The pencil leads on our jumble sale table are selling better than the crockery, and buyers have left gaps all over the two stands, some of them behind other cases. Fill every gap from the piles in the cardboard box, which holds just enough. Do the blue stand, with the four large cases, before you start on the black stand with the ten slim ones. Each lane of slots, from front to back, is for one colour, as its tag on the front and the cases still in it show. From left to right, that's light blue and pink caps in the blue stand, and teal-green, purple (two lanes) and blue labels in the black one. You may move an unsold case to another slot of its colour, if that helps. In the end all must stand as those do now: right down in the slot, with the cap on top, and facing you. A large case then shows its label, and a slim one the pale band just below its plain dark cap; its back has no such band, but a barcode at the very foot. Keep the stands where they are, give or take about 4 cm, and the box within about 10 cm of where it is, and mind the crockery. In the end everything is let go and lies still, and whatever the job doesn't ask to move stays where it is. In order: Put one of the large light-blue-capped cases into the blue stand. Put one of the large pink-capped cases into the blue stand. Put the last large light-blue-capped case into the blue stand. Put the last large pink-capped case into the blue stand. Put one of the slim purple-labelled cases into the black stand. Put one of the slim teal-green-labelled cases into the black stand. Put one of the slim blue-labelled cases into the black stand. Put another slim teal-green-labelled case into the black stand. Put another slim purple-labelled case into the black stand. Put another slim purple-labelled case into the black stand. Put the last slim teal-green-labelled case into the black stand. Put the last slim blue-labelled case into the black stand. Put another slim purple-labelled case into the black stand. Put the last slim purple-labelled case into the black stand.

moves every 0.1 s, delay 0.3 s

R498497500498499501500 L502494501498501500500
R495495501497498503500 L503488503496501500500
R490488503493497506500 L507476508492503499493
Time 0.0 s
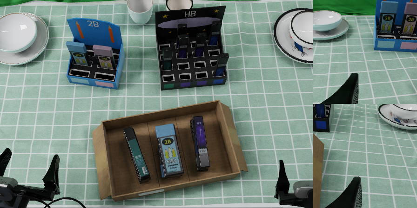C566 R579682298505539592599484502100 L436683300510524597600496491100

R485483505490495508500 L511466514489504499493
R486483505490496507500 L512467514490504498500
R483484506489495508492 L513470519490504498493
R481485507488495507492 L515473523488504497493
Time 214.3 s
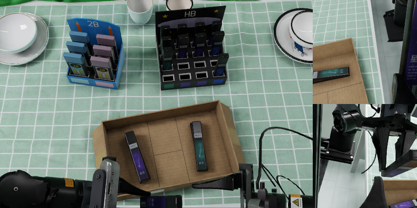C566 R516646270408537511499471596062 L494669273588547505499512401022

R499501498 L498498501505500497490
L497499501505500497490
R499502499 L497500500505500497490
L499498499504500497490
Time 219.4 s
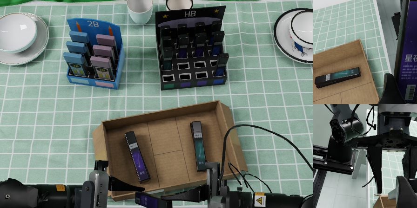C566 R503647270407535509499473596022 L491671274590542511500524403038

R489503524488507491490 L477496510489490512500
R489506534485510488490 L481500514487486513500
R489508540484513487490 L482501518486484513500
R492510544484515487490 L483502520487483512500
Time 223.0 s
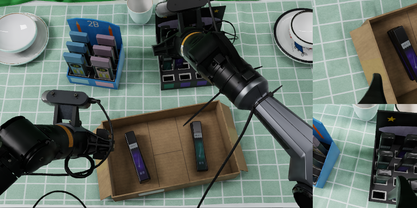C566 R513662363486578561598501521022 L470673303517592534598485490060

R506517509502504500490 L513499510504493498500
R504515508502503500490 L511499510504494498500
R504510507 L509498509504497499500
R503509505 L508497508504498499500
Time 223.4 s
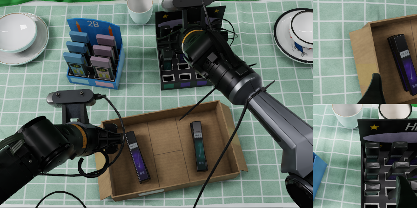C566 R516665367491577564599501512022 L473674305512592536599486503061

R502510504 L508497508504499499500
R502511503 L509497507504499499500
R502512503 L509498507504499499500
R502511503 L509497507504499499500
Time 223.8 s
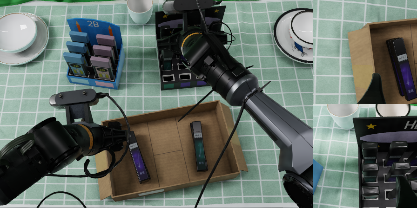C566 R516668368493576565599501510022 L475675306511592537599485509061

R502508503 L507497507504500499500
R502505503 L506496507504501499500
R502503503 L506496507504502499500
R502503503 L506496506504502499500
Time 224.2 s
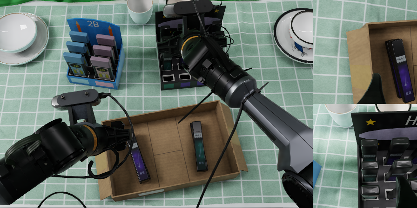C566 R516671368493576565599501510023 L476676306509592538598485512061

R502503503 L506496506504502499500
R502503503 L504497505503502499500
R502503502 L502498503
R502502501 L501499502
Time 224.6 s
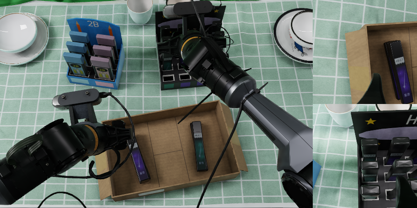C566 R516671368493576565599501510023 L476675307510591539598485511061

hold
hold
hold
hold
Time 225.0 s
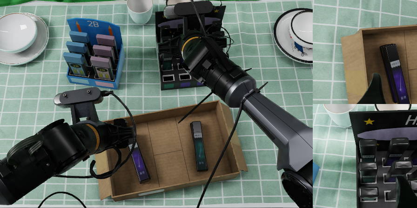C566 R517672368493576565599501510023 L477675308511591541598483510061

R500502500
R500503500
R500506500
R500507500
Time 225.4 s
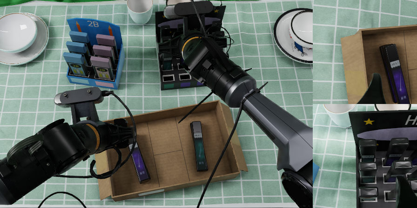C566 R517672369493576565599501510023 L477675308511591541598484510061

R500506500
R500507501
R500507501
R500507501
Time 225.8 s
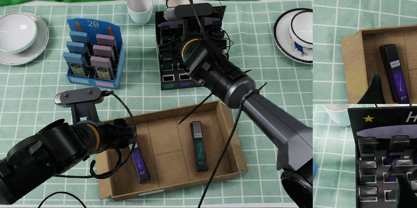C566 R517674368493576565599501510023 L477675308511591541598484509061

R500508500
R500508500
R500507500
R499507500
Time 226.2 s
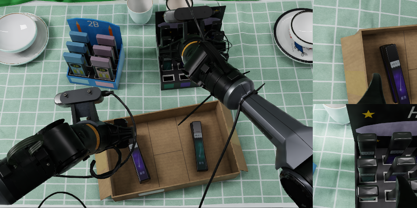C566 R517676369493576565599501510023 L477675308511591541598484509061

R499508500
R499508500
R499508500
R499508500
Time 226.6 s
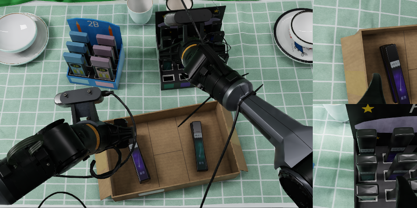C566 R517679369493576565599501510023 L477675308511591541598484509061

R499507500
R500508500
R499508500
R499508500
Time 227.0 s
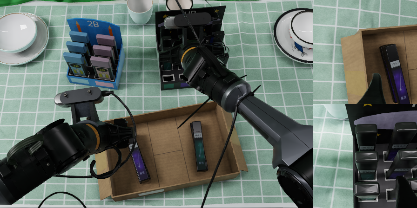C566 R517681369493576565600501510023 L477675308511591541598484509061

R500505500
R500502500
hold
hold
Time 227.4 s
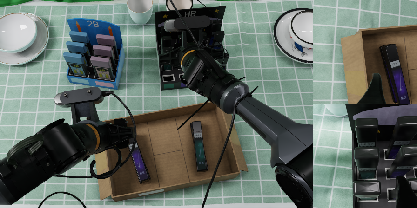C566 R517684369493576565599501510023 L477675308511591541598484509061

R500501499499500500514 L503502499498498500500
R500500500499500500511 L506503499496497499500
R500494497499500500508 L513507498491493497500
R500488494 L518511496486489496500
R503475489 L520513494484488496500
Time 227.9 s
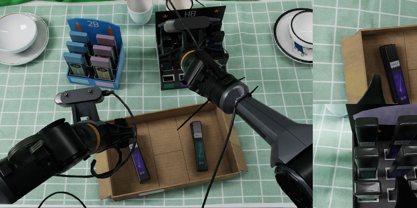C566 R517684369493575565599501510028 L478675308511591541598484510061

R506461485 L519513493484488497500
R506457484 L515511493486490497500
R509457481 L510508494490492498500
R512459478 L506506495492494499500
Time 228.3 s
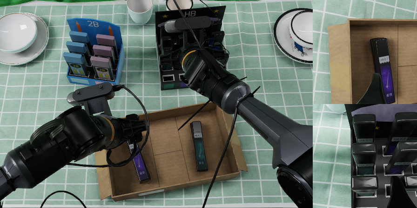C566 R518682367494577564600500510032 L485677309512594531596482520061

R514459476 L504504495494495500500
R511470480 L502503495495496500500
R515475478498500500509 L500502495496497500500
R520477474497499501509 L499502495497498501500
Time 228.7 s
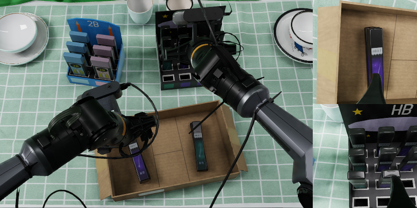C566 R522669363493576565600501509032 L489679308512597523594481529061

R524476471497498501505 L498501496497498501500
R520480477498498501500 L498501496
R520492483498498501521 L498501496
R521502488498498502521 L498501497
